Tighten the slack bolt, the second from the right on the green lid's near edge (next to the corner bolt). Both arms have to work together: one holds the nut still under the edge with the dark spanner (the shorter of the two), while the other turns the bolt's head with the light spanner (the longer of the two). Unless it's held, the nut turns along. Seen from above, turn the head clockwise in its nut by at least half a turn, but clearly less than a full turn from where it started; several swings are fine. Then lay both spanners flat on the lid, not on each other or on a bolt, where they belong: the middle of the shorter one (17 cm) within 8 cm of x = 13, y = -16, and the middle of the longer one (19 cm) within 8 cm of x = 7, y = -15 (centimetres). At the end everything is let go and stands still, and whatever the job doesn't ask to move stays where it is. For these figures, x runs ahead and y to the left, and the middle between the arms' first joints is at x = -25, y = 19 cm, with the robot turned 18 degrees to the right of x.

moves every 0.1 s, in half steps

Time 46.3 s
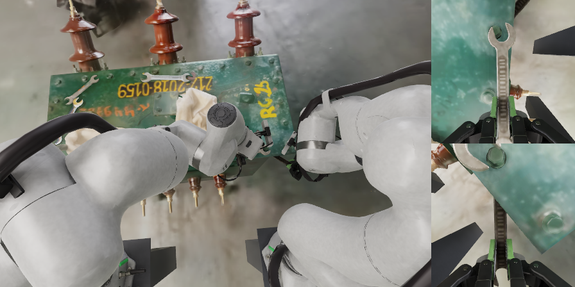C571 R565746314473595516552500586017e571581271 L518728318520598505524500403017e443588256

L489480434502440499490
L491482437503440501490
L495484439503440501490
L500486443502440499490
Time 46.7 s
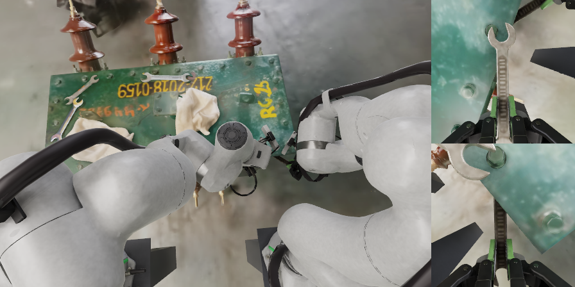C571 R565746314473595516552500586017e571581271 L521727311518598510547500412017e445587250

L505486447502440499490
L509488450501440497490
L511492453502440499490e505492462
L511496458500442500490
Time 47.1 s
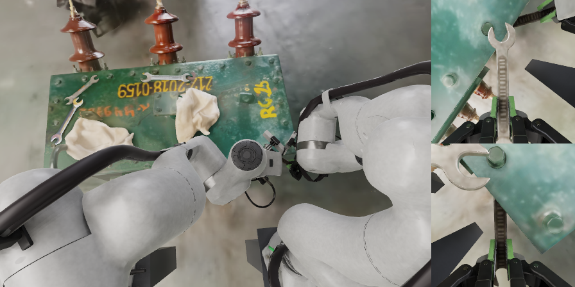C571 R565746314473595516552500586017e571581271 L526727304515598515569500428017e448587244

L508502464500448500490
L503502475500456500490
L499506484500466500490
L496510490499474503490
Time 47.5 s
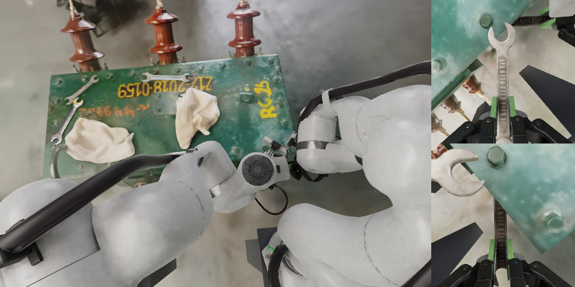C571 R565746314473595516552500586017e571581270 L530728298512598518583500444017e451588240

L494512494499478503490
L493512497499480503490
L493512497501482502490
L493512497501484502490
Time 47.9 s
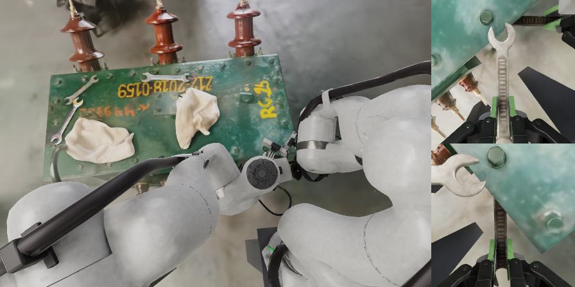C571 R565746314473595516552500586017e571581270 L531730298511598518587500450017e453589240

L492508498501486502490
L488502500500490500490
L488498503500492500490
L488494503500492500490
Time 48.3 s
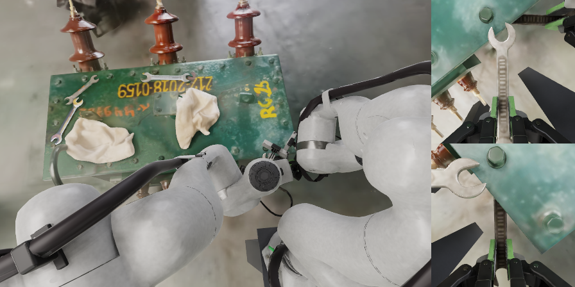C571 R565746314473595516552500586017e571581270 L532732297510598519587500452017e455590239

L488494503500492500490
L487494501500492500490
L487494501500492500490
L484494501500492500490
L484494501500492500490
L486494500500492500490
L486494500500492500490
L486494500500492500490
L486494500500494500490
L486494500500494500490
L486496500
L486496497
